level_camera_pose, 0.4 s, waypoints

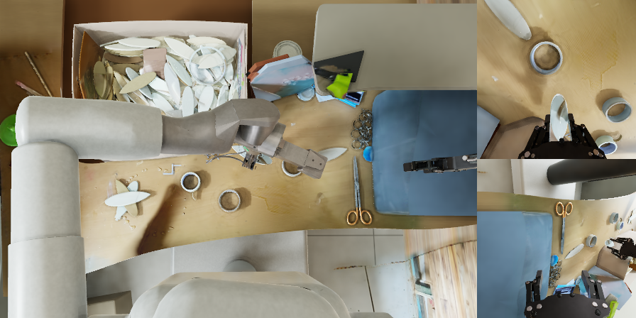R 388 862 133, -58 81 1, -81 -58 -4, 68. L 36 937 177, 0 100 0, -37 0 -93, 29. Camera 988, 0 98 17, 100 0 0
R597716283442581501419442496068 L509734294500600500463500407029

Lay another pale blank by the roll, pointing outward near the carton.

R597716283442581501419442496070 L512738295500600500467500406016
